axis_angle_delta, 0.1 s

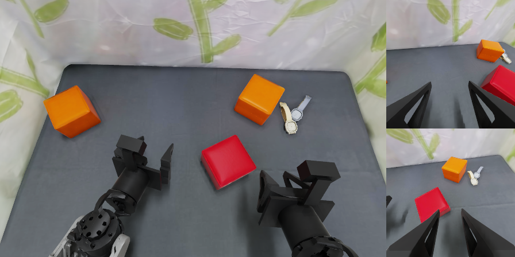R 447 -185 148, 78 -2 -62, -10 -99 -10, 45. L 538 64 102, 85 -33 -41, -33 -94 7, 74. Base. Camera 389 -17 552, 38 -2 -92, -3 -100 1

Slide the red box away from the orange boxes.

right position: -1.5 1.6 -2.0; rotation: 0.72 -0.45 -0.53 4.0; gripper: 2.9
left position: 1.3 -1.7 -0.7; rotation: -0.08 0.10 -0.99 7.6; gripper: 6.8
base: 0.0 0.0 0.0
